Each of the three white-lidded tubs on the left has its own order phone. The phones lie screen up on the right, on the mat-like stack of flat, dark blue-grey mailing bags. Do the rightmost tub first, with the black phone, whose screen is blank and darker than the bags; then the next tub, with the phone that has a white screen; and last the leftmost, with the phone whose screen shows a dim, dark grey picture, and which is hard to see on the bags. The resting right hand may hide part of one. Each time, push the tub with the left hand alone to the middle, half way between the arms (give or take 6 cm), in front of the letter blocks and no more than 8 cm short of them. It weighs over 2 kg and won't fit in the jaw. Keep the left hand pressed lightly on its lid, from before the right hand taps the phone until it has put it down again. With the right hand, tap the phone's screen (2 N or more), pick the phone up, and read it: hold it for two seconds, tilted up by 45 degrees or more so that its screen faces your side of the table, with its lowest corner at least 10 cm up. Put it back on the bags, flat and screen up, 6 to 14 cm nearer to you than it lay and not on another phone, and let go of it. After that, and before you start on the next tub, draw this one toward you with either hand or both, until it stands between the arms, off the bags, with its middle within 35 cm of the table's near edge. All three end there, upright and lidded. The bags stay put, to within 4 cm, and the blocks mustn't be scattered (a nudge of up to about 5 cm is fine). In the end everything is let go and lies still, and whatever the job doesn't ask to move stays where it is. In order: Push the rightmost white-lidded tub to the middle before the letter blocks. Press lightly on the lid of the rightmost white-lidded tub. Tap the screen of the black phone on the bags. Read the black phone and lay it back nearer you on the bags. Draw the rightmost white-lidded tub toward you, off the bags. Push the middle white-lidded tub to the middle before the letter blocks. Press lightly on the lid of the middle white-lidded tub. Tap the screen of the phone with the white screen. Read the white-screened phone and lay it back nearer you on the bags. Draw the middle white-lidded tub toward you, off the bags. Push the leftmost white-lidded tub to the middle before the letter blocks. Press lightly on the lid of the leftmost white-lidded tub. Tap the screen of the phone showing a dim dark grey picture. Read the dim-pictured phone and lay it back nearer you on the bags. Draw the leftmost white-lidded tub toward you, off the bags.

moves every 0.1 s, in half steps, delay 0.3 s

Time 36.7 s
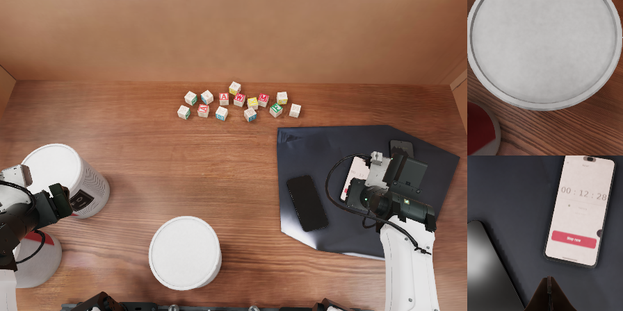C566 R585682309511589545594504467000 L399656297479580556592498538096

R527482518504512491500 L498502506
R524484518503510492500 L498502506
R521484519503508492500 L498500503
R516488515502506494500
R510494507
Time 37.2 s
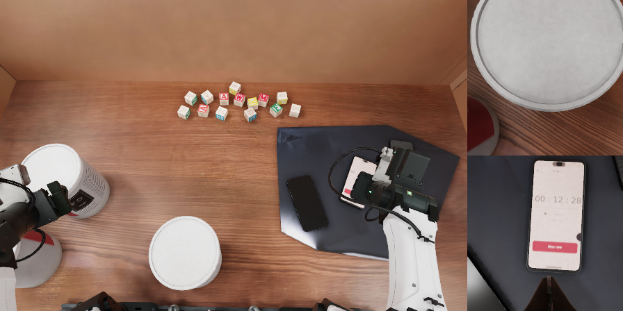C566 R589682310517589543591503458000 L399656298478581555591497541096

R505498504
hold
hold
hold
hold
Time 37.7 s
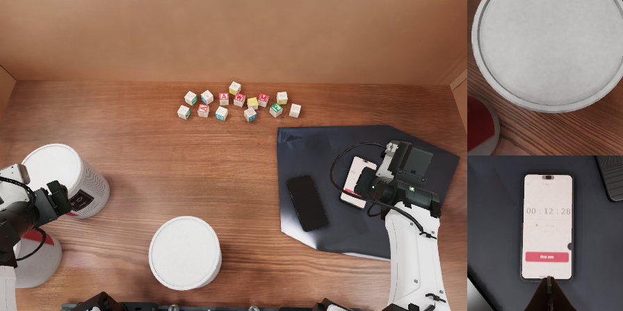C566 R591681312521588543590500456000 L399656298477581555591498542096

L502520501
L502542501
L506578495
L509606484492502494500
L510596483494504495500
L510594487494504495500
L509596492495504496500
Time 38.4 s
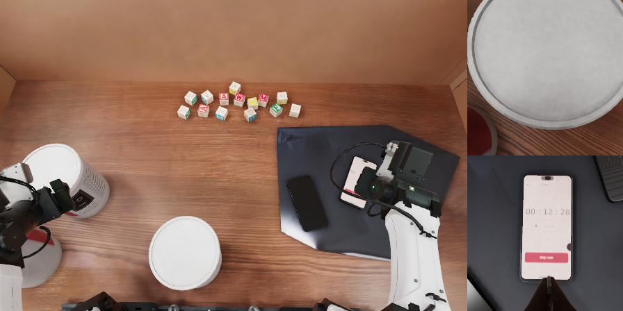C566 R591681312521588543590500455000 L398663300476578557591498541096

L508580489494504495500
L508568493491506496500
L502556504494506495500
L501550508494510495500
L501542508491512496500
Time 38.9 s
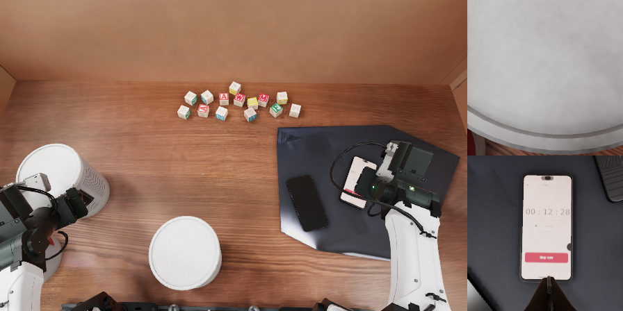C566 R591681312521588543590500455000 L397675301475578558591498541096

L495532514494516498500
L491524521496520499500
L489506534500532503500
L488496546505544504500
L488488556510552507500
